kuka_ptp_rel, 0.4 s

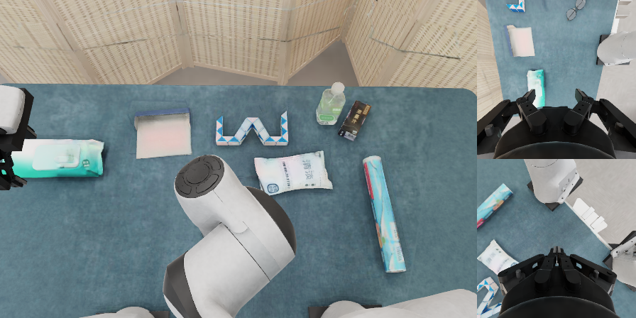R joints 21 -29 35 -161 18 118 129, 162 -26 176, -18 -22 -96, -71 70 -3, 2. L joints 7 -38 13 -149 9 112 59, 324 382 323, 1 0 -100, -100 0 -1, 85. Camera 67 0 903, 39 -1 -92, -3 -100 0

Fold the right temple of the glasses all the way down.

R: PTP_REL {A1 -0.40, A2 5.53, A3 2.39, A4 -3.11, A5 1.67, A6 10.85, A7 0.29}
R: GRIP(0.2)
